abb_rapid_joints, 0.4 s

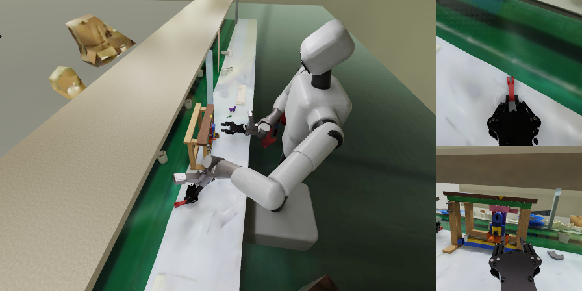R joints 1 45 -61 -100 9 -27 -54, 411 -143 111, 97 19 14, 18 -98 9, 43. L joints -70 47 101 -88 -127 -3 62, 529 329 17, 51 30 -80, 50 -86 0, 15. Camera 303 798 906, 10 -70 -71, -99 -15 0
T_ROB_R: MoveAbsJ [0.7,44.5,-60.9,-100.1,9.1,-27.0,-53.9], vmax, fine, tool0;
T_ROB_R: g_MoveTo 43.3;
T_ROB_L: MoveAbsJ [-69.9,46.7,100.7,-88.3,-126.9,-3.0,62.1], vmax, fine, tool0;
T_ROB_L: g_MoveTo 15.4;

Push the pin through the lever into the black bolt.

T_ROB_R: MoveAbsJ [-0.8,53.5,-58.4,-103.4,8.4,-25.2,-56.2], vmax, fine, tool0;
T_ROB_R: g_MoveTo 43.6;
T_ROB_L: MoveAbsJ [-73.1,51.9,98.8,-96.3,-128.8,-1.8,63.3], vmax, fine, tool0;
T_ROB_L: g_MoveTo 0.0;
